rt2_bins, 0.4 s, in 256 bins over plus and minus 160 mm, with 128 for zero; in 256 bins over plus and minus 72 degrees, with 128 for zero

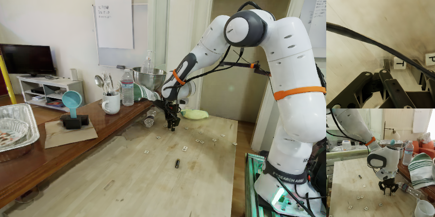R 518 -241 13, -1 0 -100, 79 -61 -1, 39. Camera 224 637 525, 34 -86 -39, -92 -39 4

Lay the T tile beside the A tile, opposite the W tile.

0 128 129 127 128 128 128 145
